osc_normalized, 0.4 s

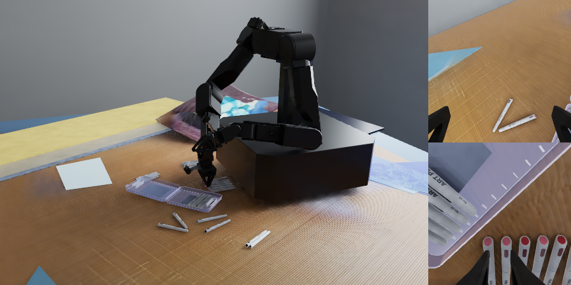R 335 39 44, -7 -1 -100, -2 -100 1, 21. L 445 227 295, 93 0 -38, -13 -94 -31, 99. Camera 908 1682 881, -32 -88 -34, -94 35 0

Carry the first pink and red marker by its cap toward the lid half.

[-0.015, 0.006, -0.028, 0.000, 0.000, 0.000, 0.57, 0.000, 0.000, 0.000, 0.000, 0.000, 0.000, -1.00]
